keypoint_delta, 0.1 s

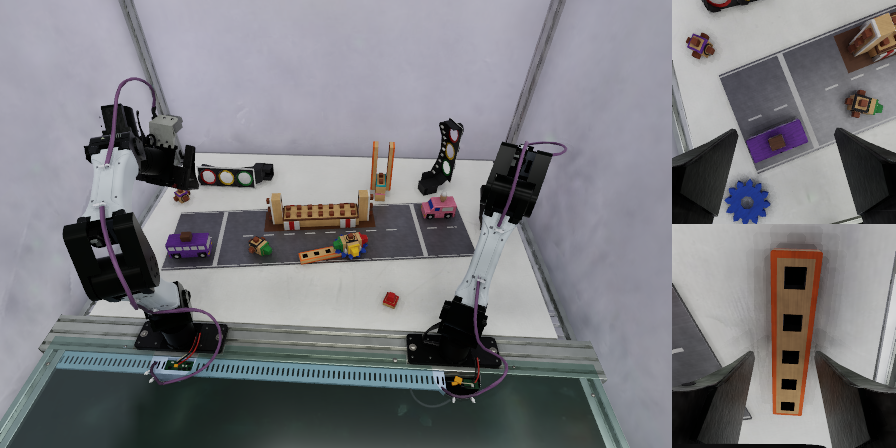R 445 796 830, 3 94 33, 98 4 -21, 55. L -386 580 772, 25 62 74, 95 0 -31, 87. Camera 819, -1 69 73, 100 1 0

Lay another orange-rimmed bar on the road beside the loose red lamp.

R500505500514501502504496500 L500500500495501501504500499
